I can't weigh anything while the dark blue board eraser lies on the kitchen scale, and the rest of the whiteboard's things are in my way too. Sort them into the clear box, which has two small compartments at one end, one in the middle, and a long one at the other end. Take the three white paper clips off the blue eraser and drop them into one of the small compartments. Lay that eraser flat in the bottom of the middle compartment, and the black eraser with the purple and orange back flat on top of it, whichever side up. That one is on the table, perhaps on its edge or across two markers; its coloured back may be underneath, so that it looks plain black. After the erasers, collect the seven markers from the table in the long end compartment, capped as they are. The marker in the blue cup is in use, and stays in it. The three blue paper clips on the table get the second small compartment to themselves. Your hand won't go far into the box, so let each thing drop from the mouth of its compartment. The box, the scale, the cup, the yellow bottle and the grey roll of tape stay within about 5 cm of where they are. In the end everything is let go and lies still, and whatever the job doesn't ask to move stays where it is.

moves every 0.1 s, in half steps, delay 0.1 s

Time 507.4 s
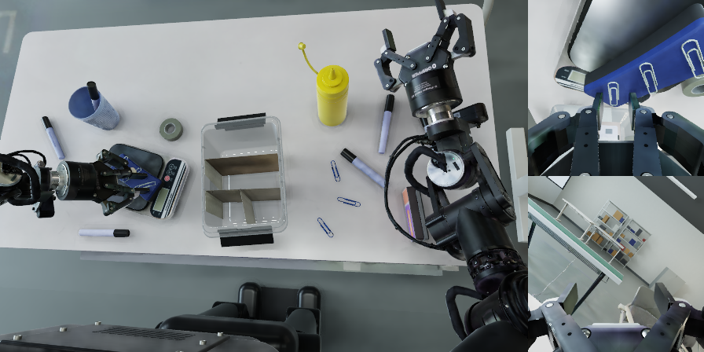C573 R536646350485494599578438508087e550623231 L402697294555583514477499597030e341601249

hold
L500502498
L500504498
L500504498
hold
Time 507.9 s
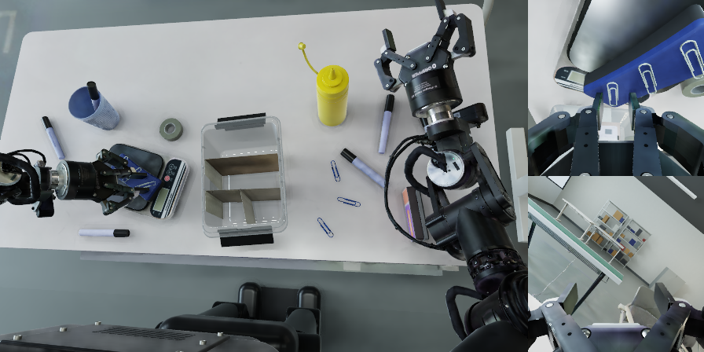C573 R536646350485494599578438508087e550623231 L402697295555583514477499597030e342601249

hold
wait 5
L500502498500500500471
L500502498500500500471
L498504496500500500481
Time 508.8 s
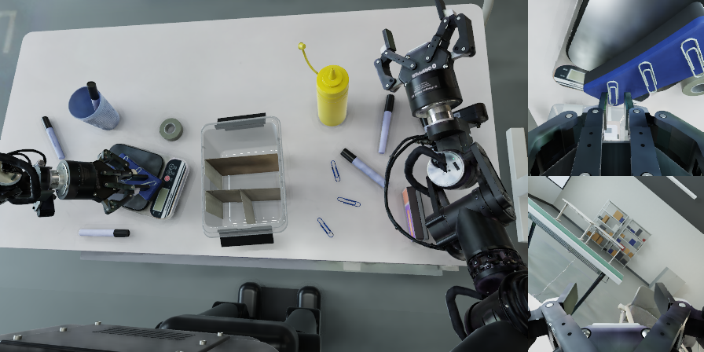C573 R536646350485494599578438508087e550623231 L402697295555582514477499597009e342601249

L498504496500500500492
L498504496500500502492
L498504496500500502492
L496504496
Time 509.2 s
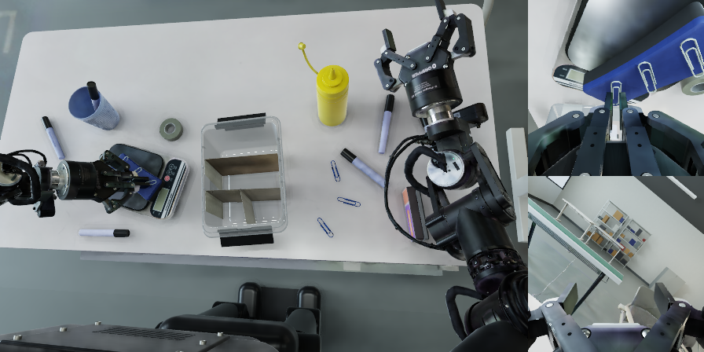C573 R536646350485494599578438508087e550623231 L403697295555582514477499597009e342601249

L496504496
L496504496
L496504496
L496504496
L498504496
L496504496
L496504496
L498494496
L500484496
L514456493500500496492
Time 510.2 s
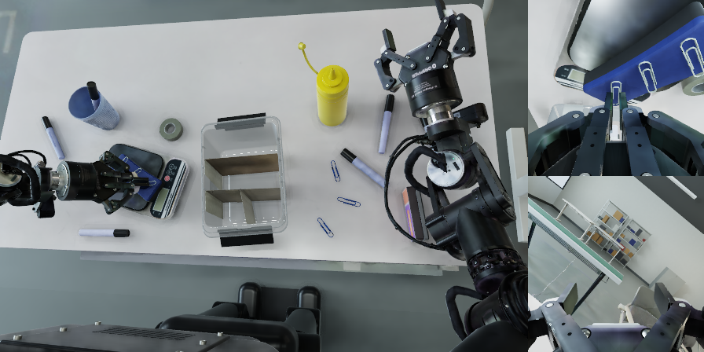C573 R536646350485494599578438508087e550623231 L402696294555583514477499597009e341599249

L528434492499500490492
L547416489501502484492
L559410484503502482492
L571418477503502480492
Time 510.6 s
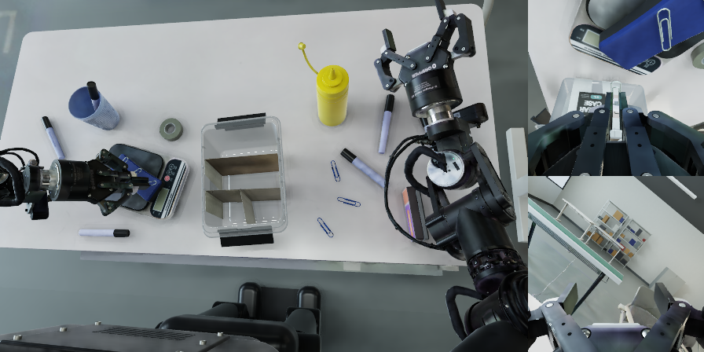C573 R536646350485494599578438508087e550623231 L411682290562577512478502597009e338595247

L576430475503502480492
L574456475501502484492e505496508
L573476477501502486492e511508515
L572488475501504486492
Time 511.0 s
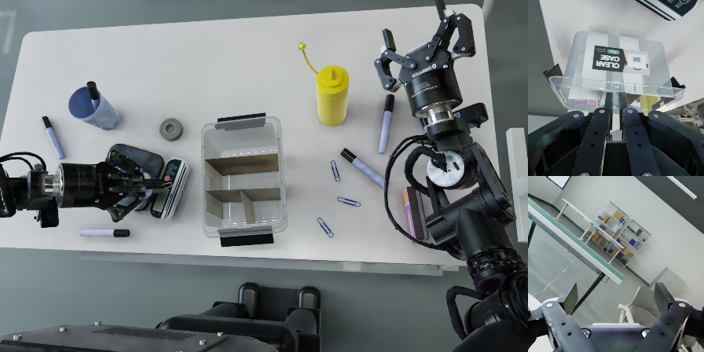C573 R536646350485494599578438508087e550623231 L426672286571569513479504598009e338594247

L574492473501504484492
L574494471501502486492
L576496471499502486492
L551496481499502490492
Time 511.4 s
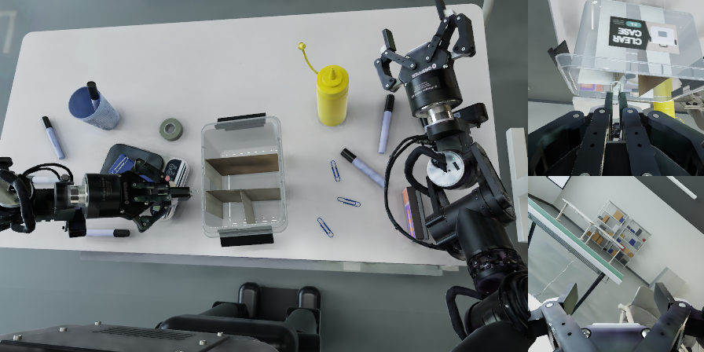C573 R536646350485494599578438508087e550623231 L440672281577563512480505598009e342599250

L545506483499502488492
L545514485501502488492
L547516481501502488492
L529510488499500492492
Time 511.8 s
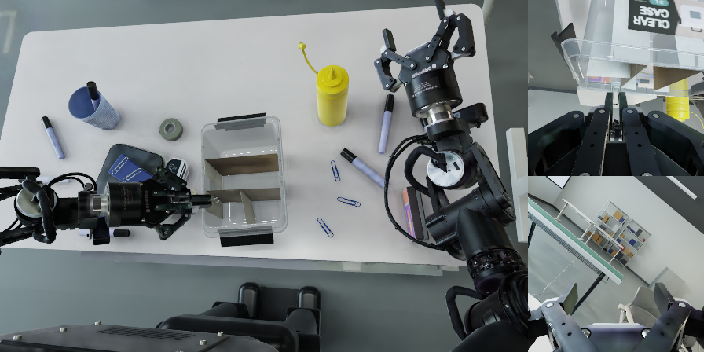C573 R536646350485494599578438508087e550623231 L448674278582556512482506598009e345605251

L516516493
L508522497500500496492
L508524495
L506520496
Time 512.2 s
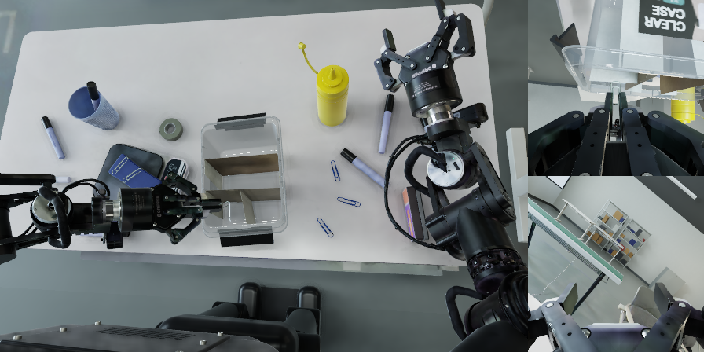C573 R536646350485494599578438508087e550623231 L450678277583555512482507598009e347609252

L506514498500502496492
L506512498
L504514498
L502514498
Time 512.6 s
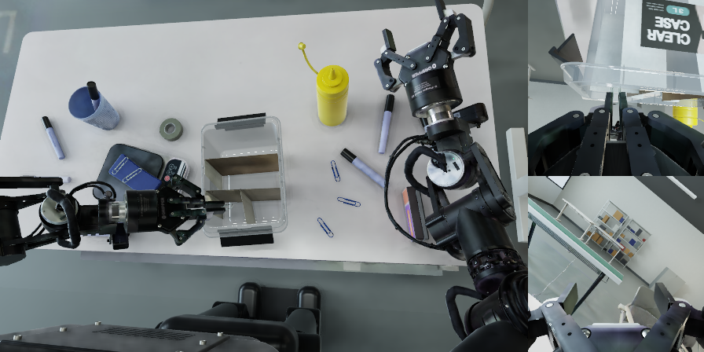C573 R536646350485494599578438508087e550623231 L451681277584553511483507598009e348611252

L502512500
L502506498
hold
hold
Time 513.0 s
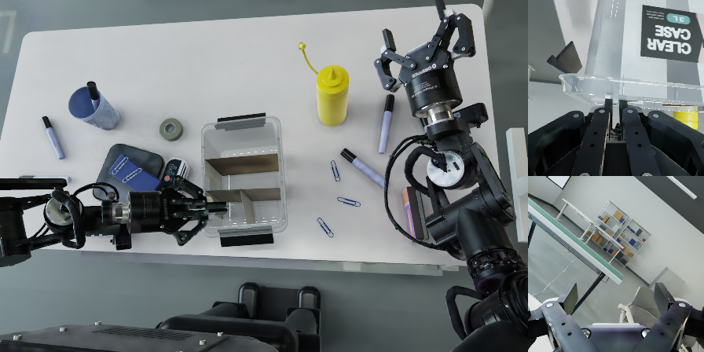C573 R536646350485494599578438508087e550623231 L451683277584553511483507598009e349612252

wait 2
L502498500500500500516
L500498500500500500516
L500498500502500500513
hold
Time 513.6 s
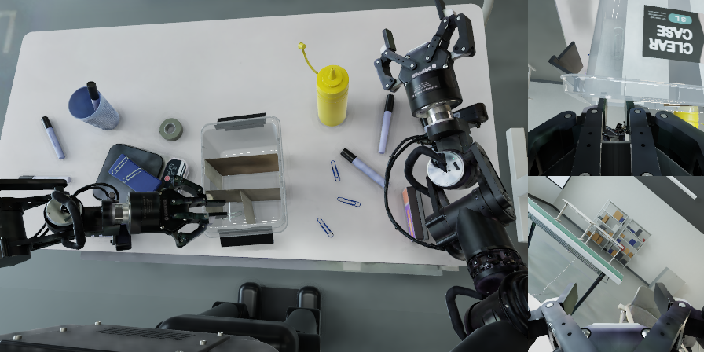C573 R536646350485494599578438508087e550623231 L451682276584553511483507598023e349612251

hold
hold
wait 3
L496492500
L492482501
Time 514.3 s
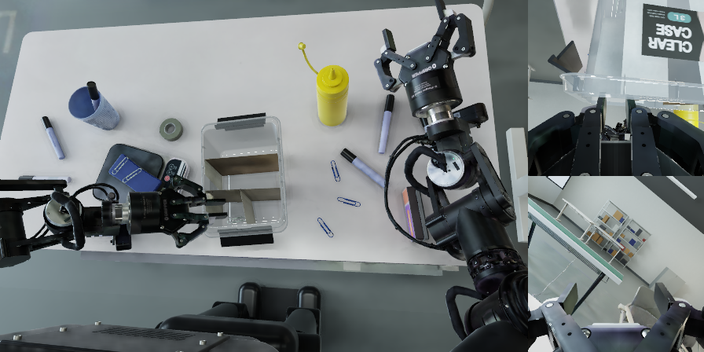C573 R536646350485494599578438508087e550623231 L451682276584553511483507598023e348611251

L467476512496496506500
L445472522495492512500
L432480533497490516500
L430490535497490516500
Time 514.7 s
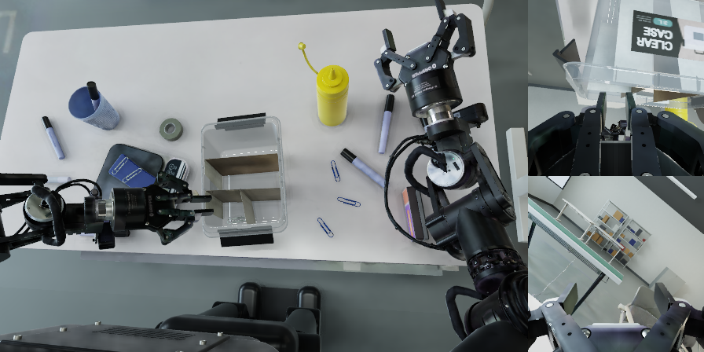C573 R536646350485494599578438508087e550623231 L442678279579560513478508597023e344605250

L430496535495490516500
L455496523497494510500
L456496525497492512500
L442498530495490516500
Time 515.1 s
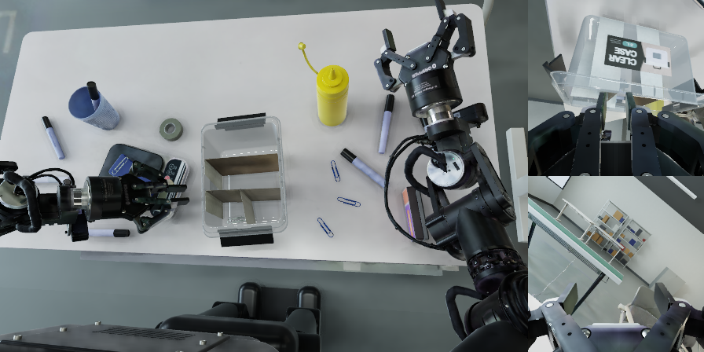C573 R536646350485494599578438508087e550623231 L431678284572568515472510595023e340599248

L432496537497488516500
L454496527499492510500
L454500525499490512500
L442504530497488514500
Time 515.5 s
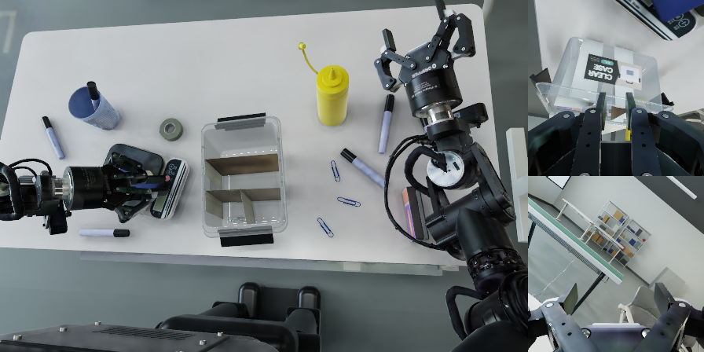C573 R536646350485494599578438508087e550623231 L420678289564575517464509593023e338594247

L432506537497486516500
L456502525499492512500
L457510521499492512500
L445522524497488514500
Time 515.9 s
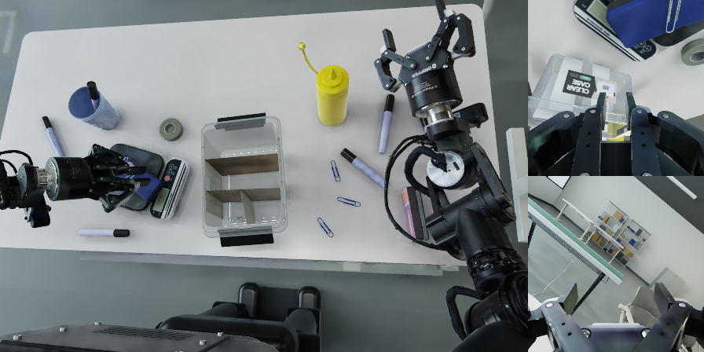C573 R536646350485494599578438508087e550623231 L409680294555581521457506590023e337592246

L438528528497486516500
L459518521499492510500
L469516516499494508500
L473520514499494508500
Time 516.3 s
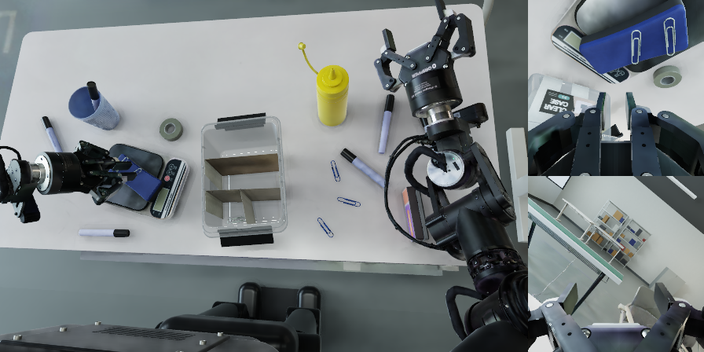C573 R536646350485494599578438508087e550623231 L399684299546586523450503587023e337592246

L475520514501494508500
L479516511500496506500
L482514507498496506500
L486512505
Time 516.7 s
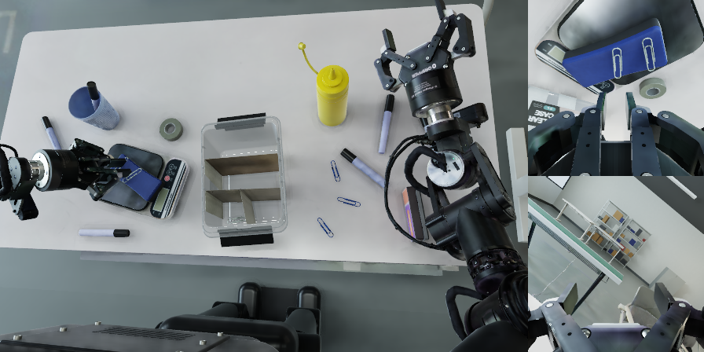C573 R536646350485494599578438508087e550623231 L394687301541588525447501585023e338592247

L492510505500498502500
L492510503500498502500
L494512502498498502500
L492514503
